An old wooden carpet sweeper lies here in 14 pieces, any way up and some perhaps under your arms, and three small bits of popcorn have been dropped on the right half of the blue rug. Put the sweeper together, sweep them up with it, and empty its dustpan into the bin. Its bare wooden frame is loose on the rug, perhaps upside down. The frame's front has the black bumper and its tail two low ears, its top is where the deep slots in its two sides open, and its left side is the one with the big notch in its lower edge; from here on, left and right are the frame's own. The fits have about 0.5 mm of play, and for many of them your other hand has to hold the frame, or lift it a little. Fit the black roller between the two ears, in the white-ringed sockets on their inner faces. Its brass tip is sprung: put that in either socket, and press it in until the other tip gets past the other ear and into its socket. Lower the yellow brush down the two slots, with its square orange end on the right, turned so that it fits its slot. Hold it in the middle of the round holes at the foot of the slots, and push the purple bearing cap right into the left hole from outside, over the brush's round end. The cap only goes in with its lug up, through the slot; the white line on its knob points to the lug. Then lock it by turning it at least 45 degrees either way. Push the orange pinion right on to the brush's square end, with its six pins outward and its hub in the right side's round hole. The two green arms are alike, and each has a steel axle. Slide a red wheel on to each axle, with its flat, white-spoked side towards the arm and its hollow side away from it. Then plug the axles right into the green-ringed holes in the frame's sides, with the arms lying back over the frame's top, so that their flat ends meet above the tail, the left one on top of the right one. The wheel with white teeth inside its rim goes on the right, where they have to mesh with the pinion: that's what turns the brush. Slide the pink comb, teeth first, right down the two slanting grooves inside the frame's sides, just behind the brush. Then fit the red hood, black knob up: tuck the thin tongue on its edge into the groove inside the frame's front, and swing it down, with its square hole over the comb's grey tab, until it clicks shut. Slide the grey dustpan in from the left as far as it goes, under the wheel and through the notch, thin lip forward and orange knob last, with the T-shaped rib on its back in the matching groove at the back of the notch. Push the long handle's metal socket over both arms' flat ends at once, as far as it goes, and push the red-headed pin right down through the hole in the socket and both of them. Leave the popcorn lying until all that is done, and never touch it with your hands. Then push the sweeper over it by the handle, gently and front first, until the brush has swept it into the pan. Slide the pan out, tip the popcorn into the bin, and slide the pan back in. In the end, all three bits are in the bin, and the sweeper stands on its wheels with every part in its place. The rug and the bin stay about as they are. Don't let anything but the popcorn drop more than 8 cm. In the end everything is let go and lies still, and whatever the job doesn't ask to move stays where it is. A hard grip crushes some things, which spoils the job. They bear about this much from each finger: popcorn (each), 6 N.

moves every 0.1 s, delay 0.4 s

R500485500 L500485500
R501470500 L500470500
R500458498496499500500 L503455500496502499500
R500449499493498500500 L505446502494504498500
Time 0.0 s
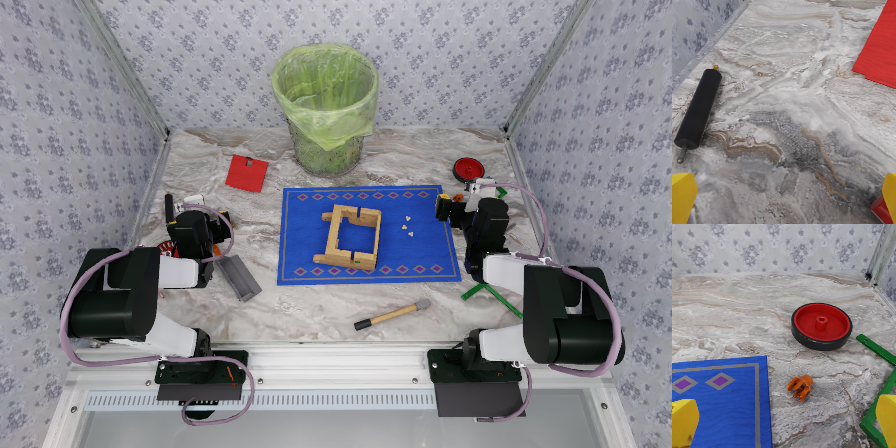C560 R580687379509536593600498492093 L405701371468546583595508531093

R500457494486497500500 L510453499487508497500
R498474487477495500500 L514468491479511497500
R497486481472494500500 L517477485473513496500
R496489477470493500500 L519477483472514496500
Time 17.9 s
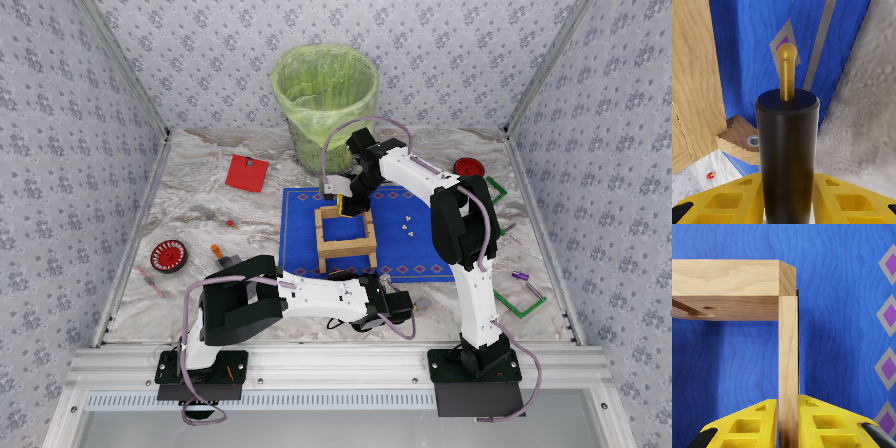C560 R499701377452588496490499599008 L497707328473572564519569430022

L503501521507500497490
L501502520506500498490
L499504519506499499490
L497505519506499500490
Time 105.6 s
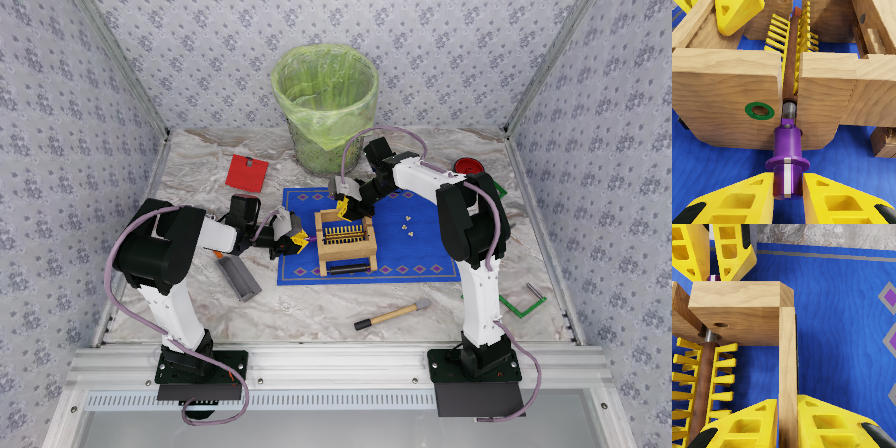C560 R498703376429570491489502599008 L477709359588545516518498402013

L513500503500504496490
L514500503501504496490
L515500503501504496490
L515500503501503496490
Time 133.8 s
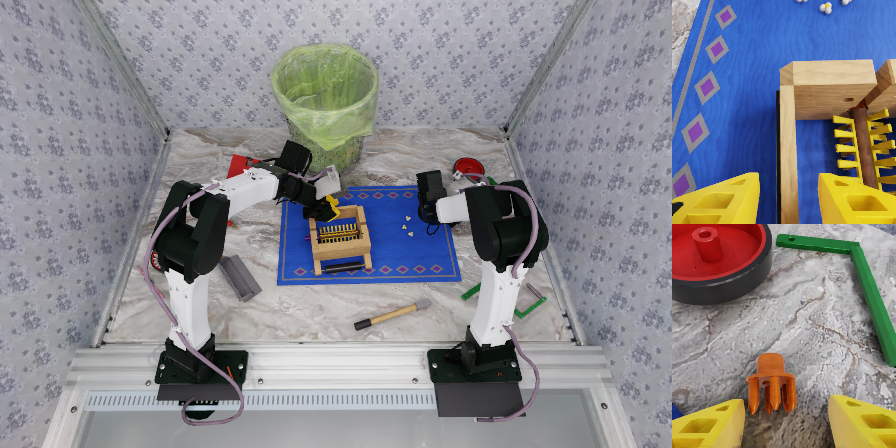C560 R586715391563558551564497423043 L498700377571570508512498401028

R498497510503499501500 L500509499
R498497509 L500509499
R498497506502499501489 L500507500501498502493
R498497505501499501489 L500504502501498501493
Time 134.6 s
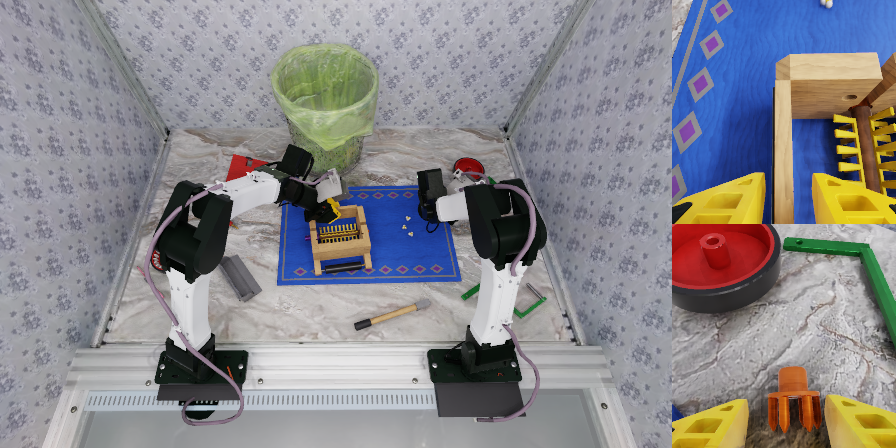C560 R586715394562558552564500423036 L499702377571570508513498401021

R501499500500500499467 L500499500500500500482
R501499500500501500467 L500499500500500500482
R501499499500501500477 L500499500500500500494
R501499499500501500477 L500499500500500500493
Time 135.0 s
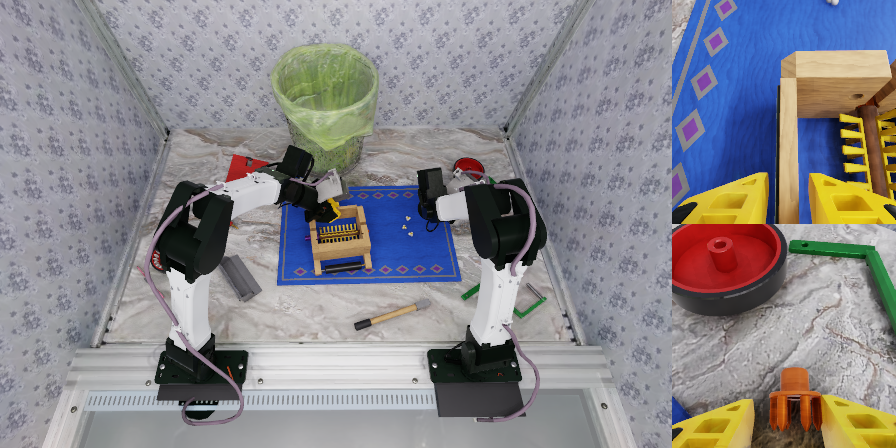C560 R586715395562558553565501424033 L499702377571570510515499401019

R501499499500501500477 L500499500500500500493
hold
hold
hold
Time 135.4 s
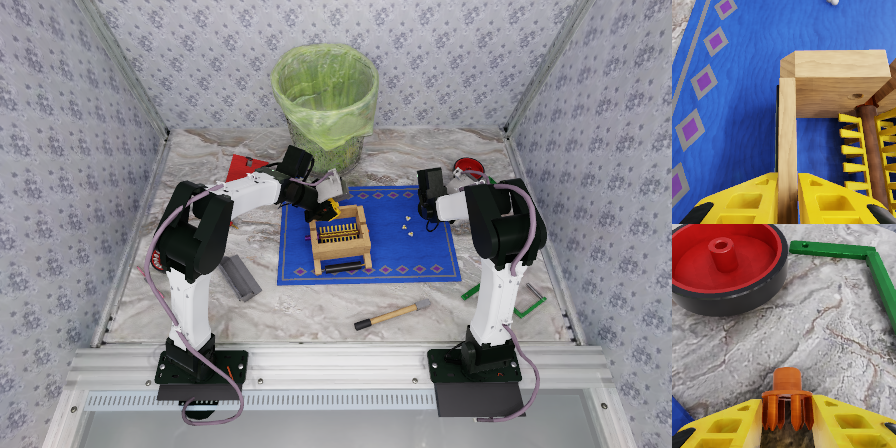C560 R586714395562558553565500424024 L499702377571570510515499401008

hold
R500486500
R500472500500499500490
R495467498500493500490
R491464497502487500490
R485471495501480500490
R482485490499474500490
R478492491499471500490
R476490495501469500490
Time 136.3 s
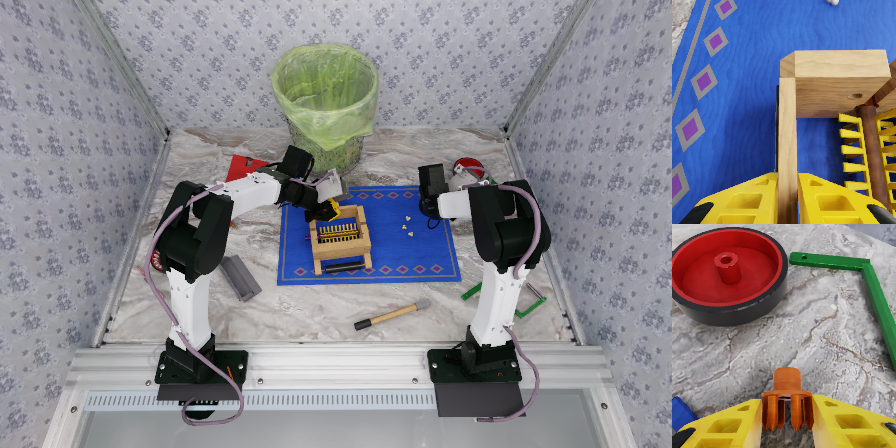C560 R586709395561558554566500425024 L499702377571570510515499401008

R474485499503468501490
R473482501505467501490
R473482500505466501490
R471483499505466501490
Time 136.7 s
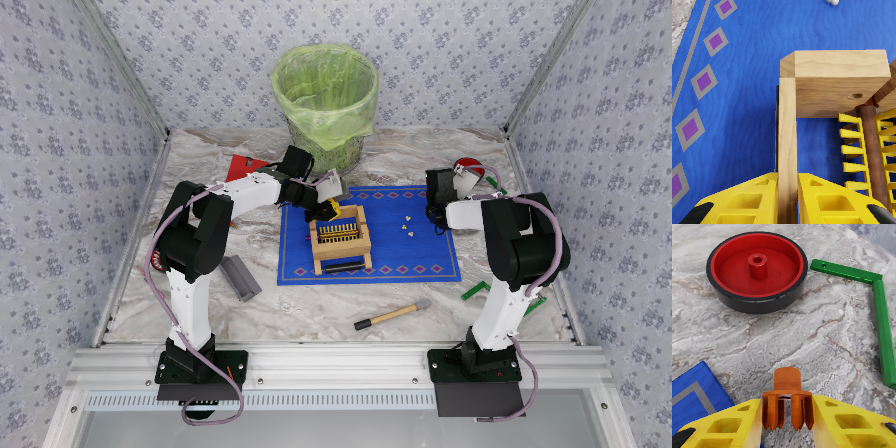C560 R582706391549560563580498440024 L499702377571570510515499401008

R470484498505465501490
R469483497505465501490
R469484495506465501490
R468484494506465501490
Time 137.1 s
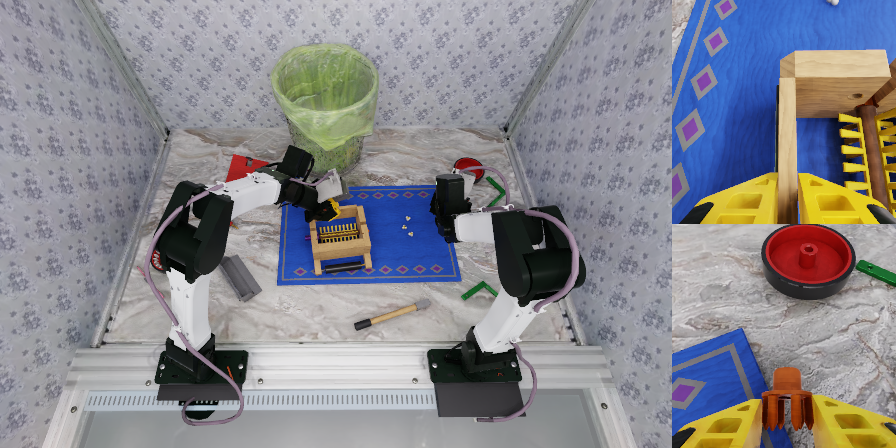C560 R578705389530561573593498463024 L499702377571570510515499401008

R467485493506464501490
R466485493506464501490
R466486491506464501490
R466487488505464501490
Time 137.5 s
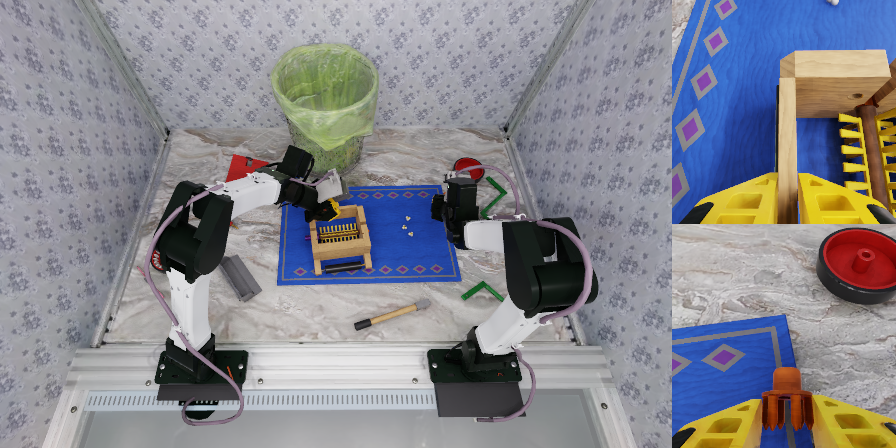C560 R572703387509562578599498489024 L499702377571570510515499401008

R466490485504464502490
R466491483503463502490
R466491483503463502490
R466489485504463502490
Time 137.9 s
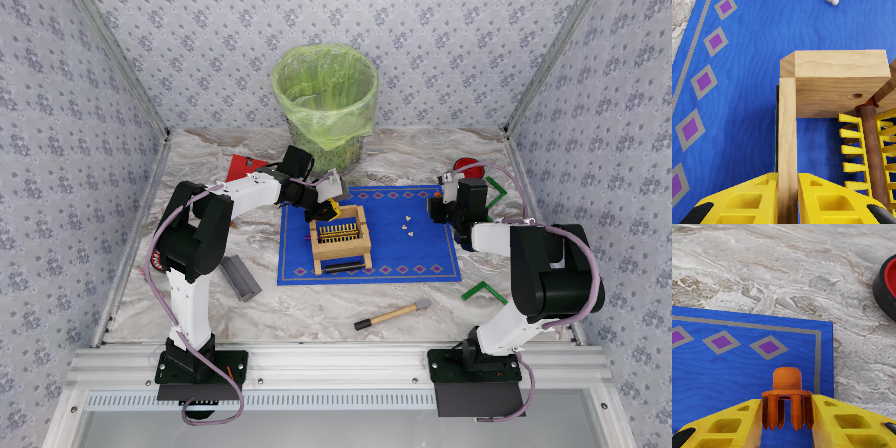C560 R567701386487561578598499517024 L499702377571570510515499401008

R466487487505463502490
R466489487504463503490
R467495484503464503490
R468500481501464503490
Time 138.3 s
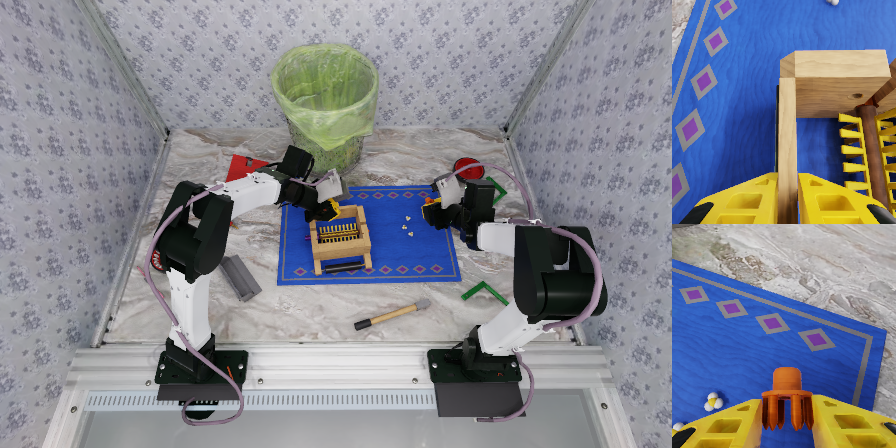C560 R561702382465562570590500544024 L499702377571570510515499401008

R467502477500464503490
R467501477500463504490
R466500476500463505490
R466501474499463505490
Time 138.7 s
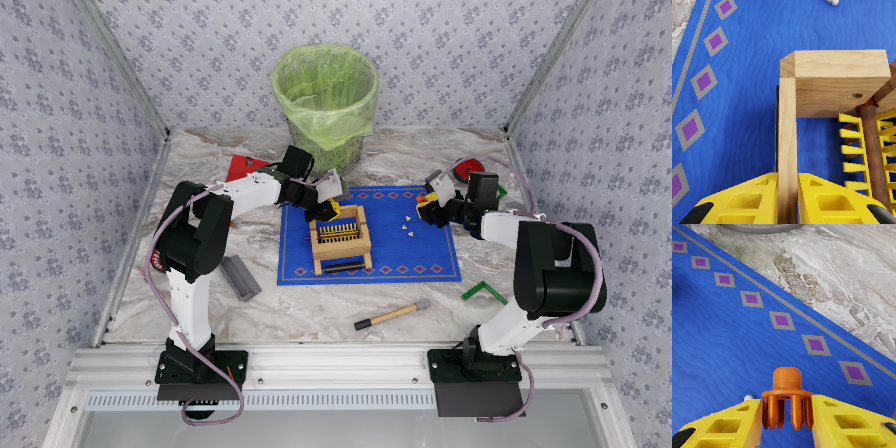C560 R554699382447561559573497568024 L499702377571570510515499401008

R466502471498464506490
R467502470497464506490
R465502468497464507490
R465501467496464507490
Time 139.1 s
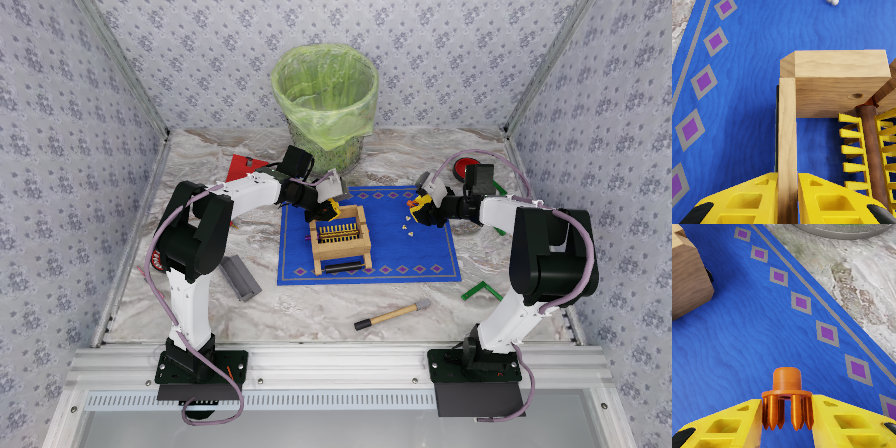C560 R549700380434562541550496586024 L499702377571570510515499401008

R467501465495466508490
R468500465495467508490
R470503466494473508490
R472504469494480508490
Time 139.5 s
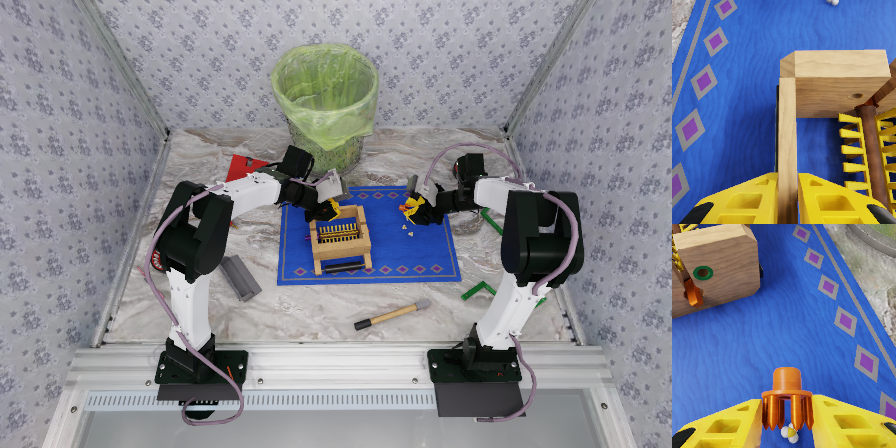C560 R543702378426564520523495597024 L499702377571570510515499401008

R476503472493486508490
R479502478494491508490
R481501483494494508490
R482502485495496508490
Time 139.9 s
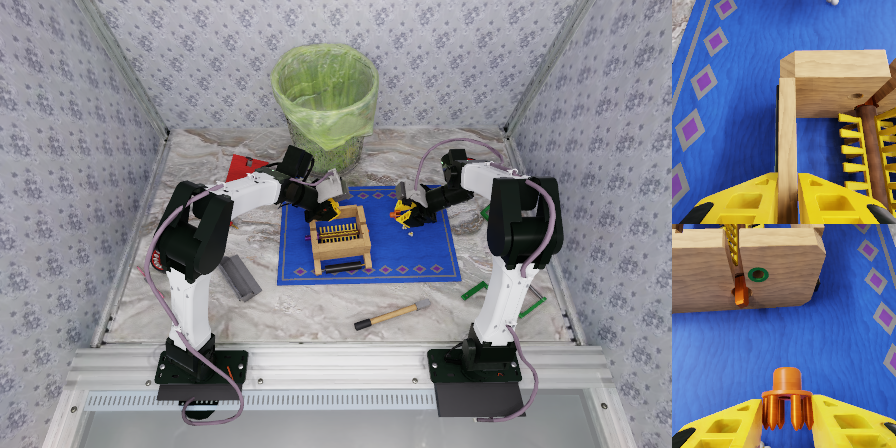C560 R537704374424565499495495600024 L499702377571570510515499401008

R482503485495497508490
R482504486495497508490
R482505486495497508490
R484505485494498508490
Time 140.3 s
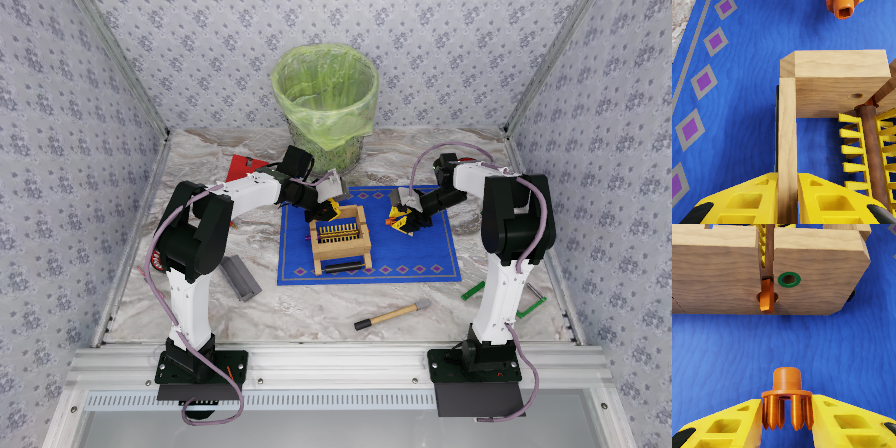C560 R535707371424565493487497599024 L499702377571570510515499401008

R485503485494498508490
R486501484493499508490
R486501483493499508490
R486501483492499508490
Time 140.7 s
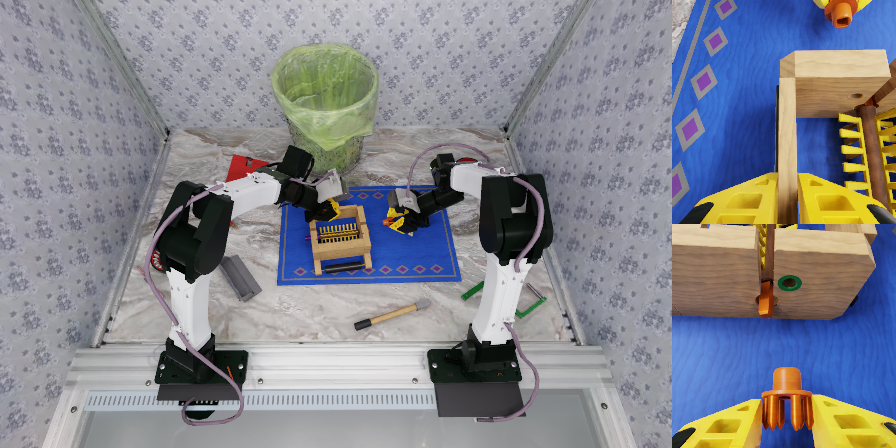C560 R533708371425565492486495599024 L499702377571570510515499401008

R486501483492498508490
R488499486493499507490
R492498490495499506490
R496497493496500504490
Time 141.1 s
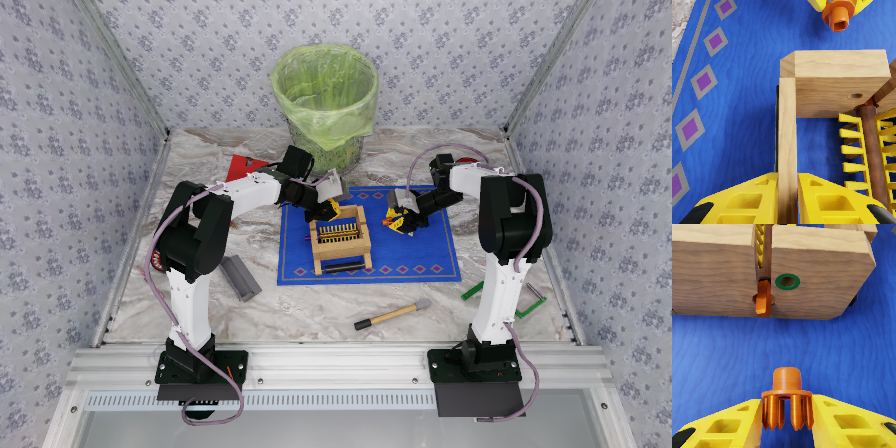C560 R533708371424565493486495599024 L499702377571570510515499401008

R498497496498500502490
R500499497
R501500497
R501500498
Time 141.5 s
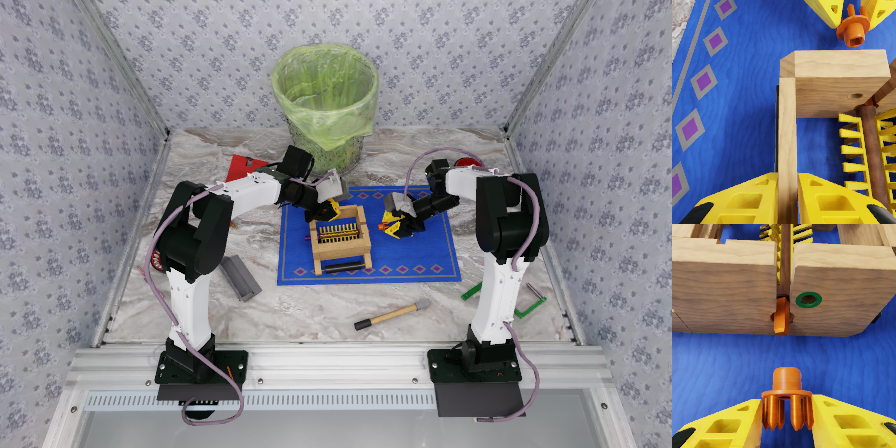C560 R530709368421560489485498599024 L499702377571570510515499401008

hold
hold
hold
hold
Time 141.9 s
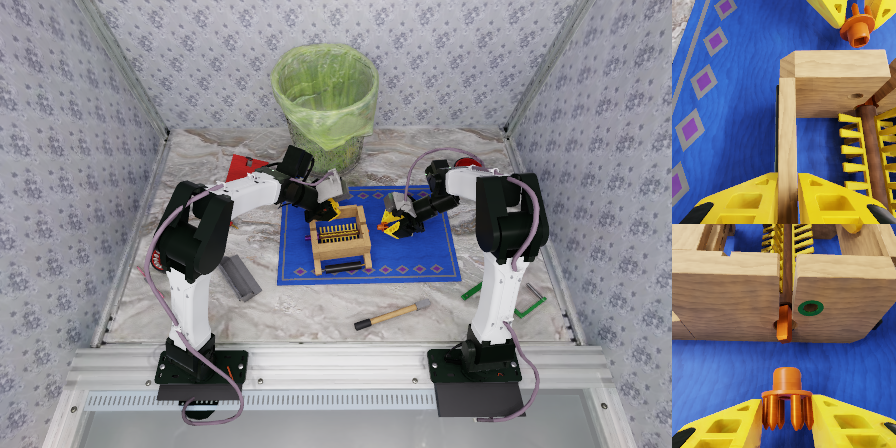C560 R529708368420559488485499599024 L499702377570570510515499401008

R499495501505500500490 L500496500
R498489501511500501490 L500493500
R497486502518501501490 L500490500
R495479509526501502490 L500487499
R493477517533501503490 L501484499501500499493
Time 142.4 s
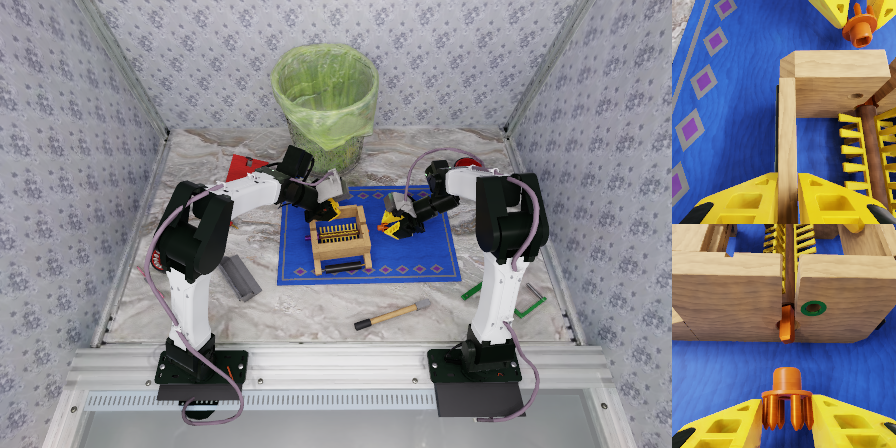C560 R529708367420559487485500599024 L499702377570570510515499401008

R493480521536502503490 L501481499
R495485522529502502490 L502482499
R495485523530502502490 L502479499502501498493
R495483526532502502490 L502476499503501497493
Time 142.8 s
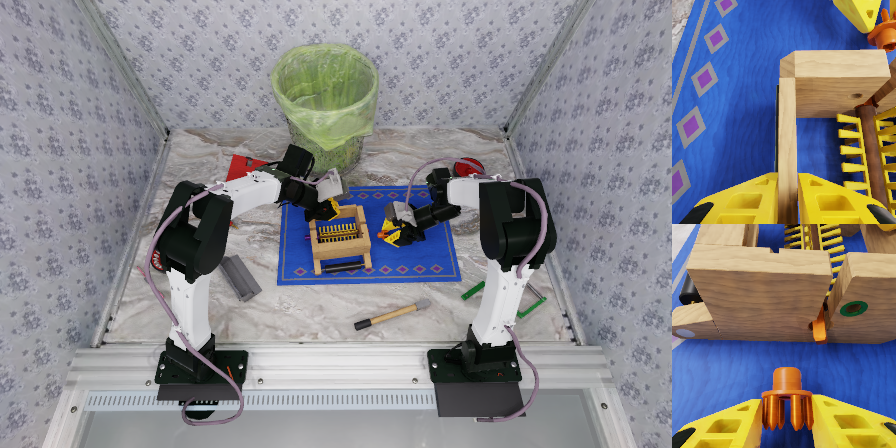C560 R529709362420559491485494599024 L498702377569571510515499401008

R496483522529502502490 L502476499503501497493
R495481523532502501490 L503476499503501497493
R495480526536503501490 L504476499503501496493
R495479524539503501490 L504477499503502496493
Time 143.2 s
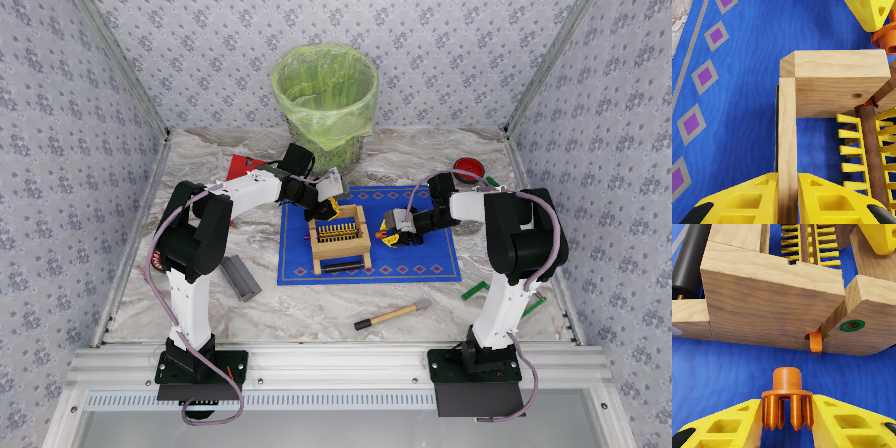C560 R528709362418558503486475596024 L498702377568573509516498401008

R495478526541504502490 L504477500503502495493
R497475530535504501490 L505477499503502495493
R498473531528504501490 L505477501504502495493
R499472531522504500490 L506480502504502495493
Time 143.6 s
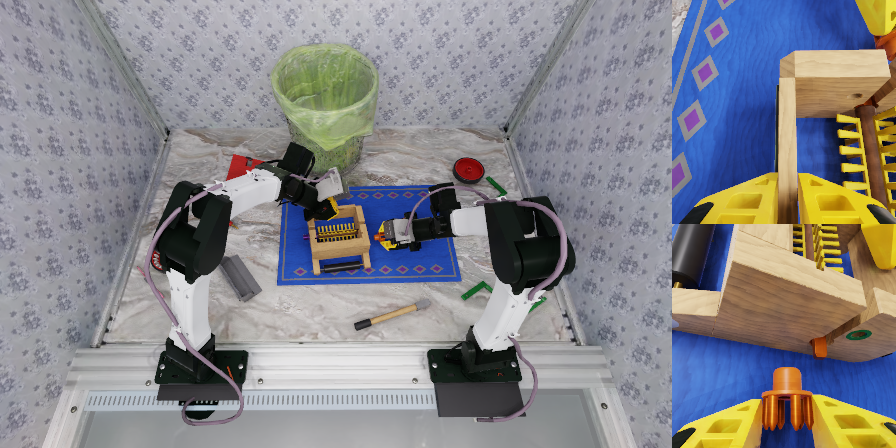C560 R526709360417554513486457589024 L498702377567574509516498401008

R500475525518504500490 L505487501503502496493
R500478522515504500490 L504494500501501497493
R500479520514503500490 L504499499500501497493
R500482517512503500490 L503500499
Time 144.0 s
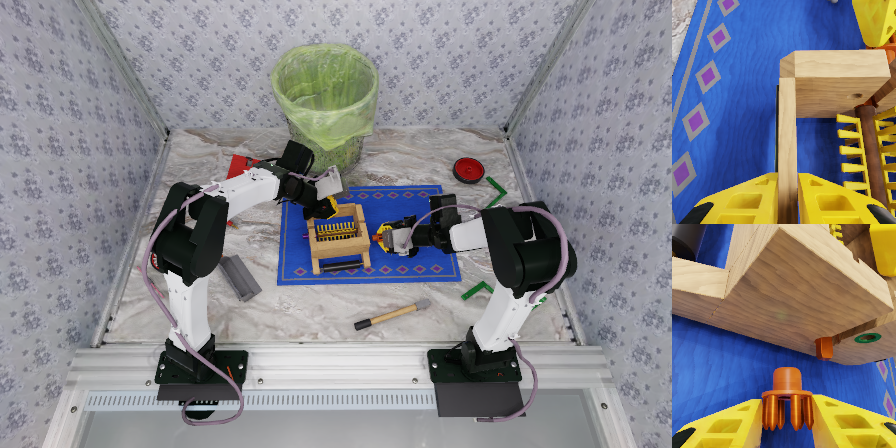C560 R525709361416549523487441580024 L497698377567573510516499401008

R500487512508502500490 L503500499
R500493508505501500490 L502501500
R500497504 L501502500
R500499502 L501503500
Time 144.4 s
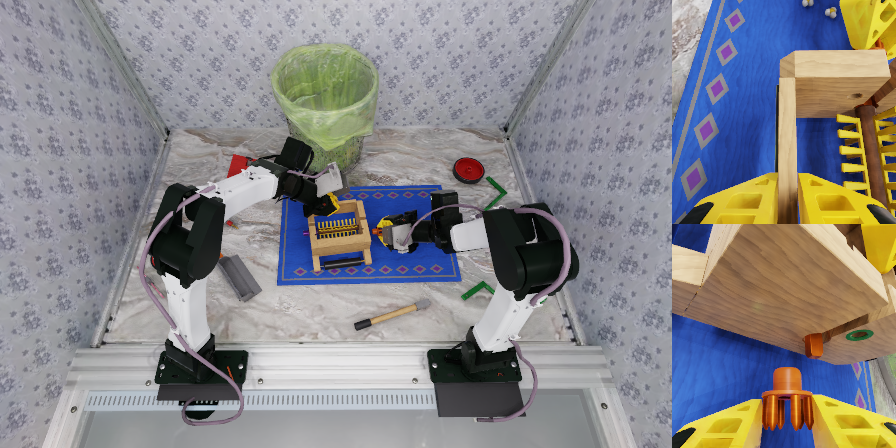C560 R525706365417547529489435575024 L498696377569572511515500401008

L500504499
L499504498
L499504498
L499503498
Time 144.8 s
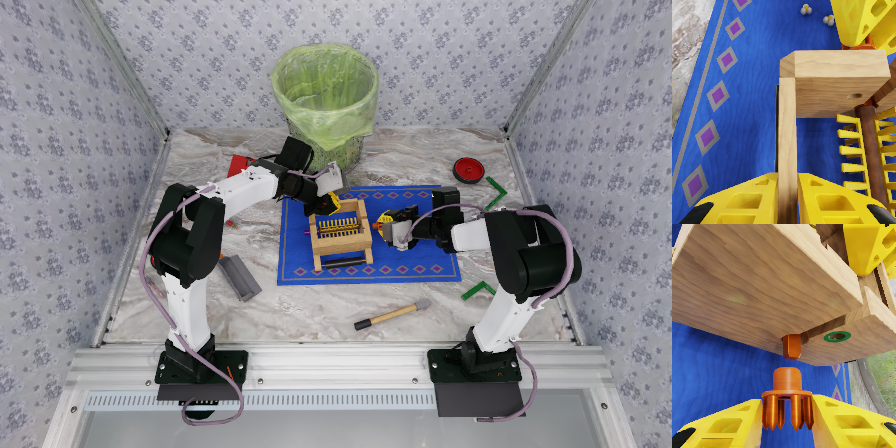C560 R525704367417546532490431571024 L499695377570570511515501401008

L499502499
L499502499
hold
hold
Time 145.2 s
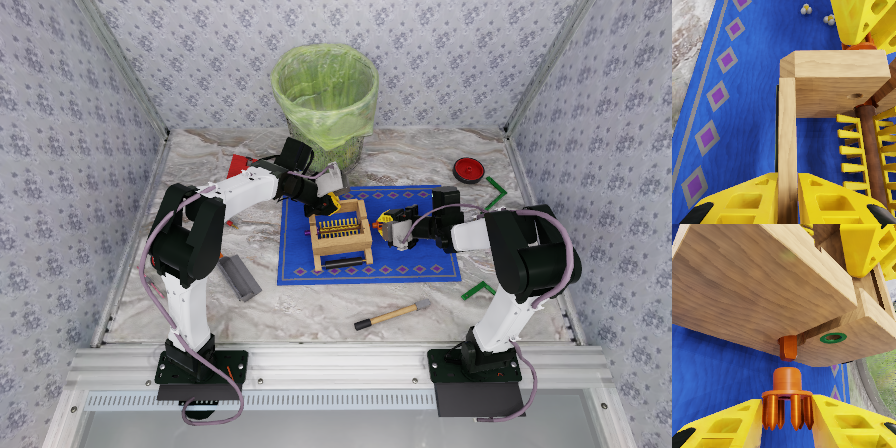C560 R525704367417545533490430571024 L499695377570570511515501401008

hold
R499500500
R498501501498500500490
R497501501497499500490
R496501501496499499490
R496503499495499499490
R496506496494499499490
R497508495495500499490
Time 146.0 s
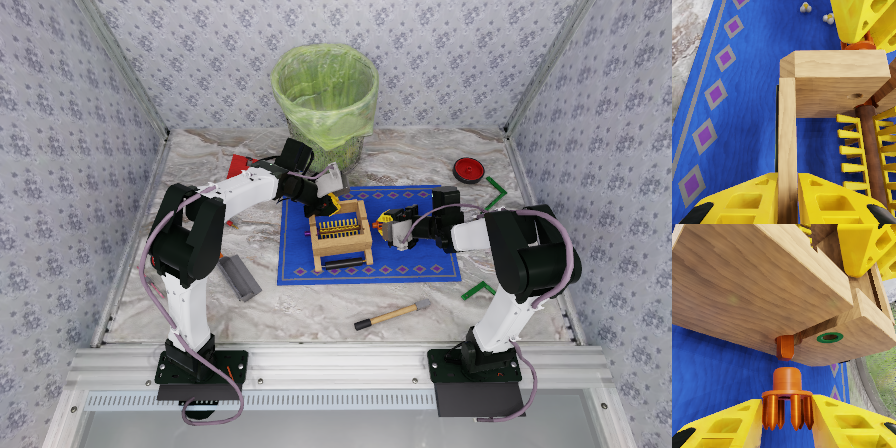C560 R525703367417545533490430571024 L499696377570570511515501401008

R497507496495500499490
R497507497496501499490
R497507497496501499490
R497507498496501499490
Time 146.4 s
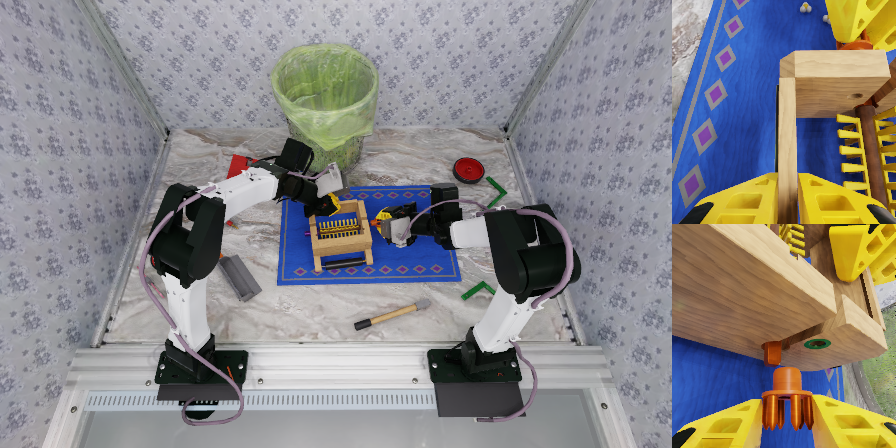C560 R524702368417546532489431571024 L499696377570570511515501401008

R497506498496501500490
R497506497497501500490
R496506497497500500490
R496506497
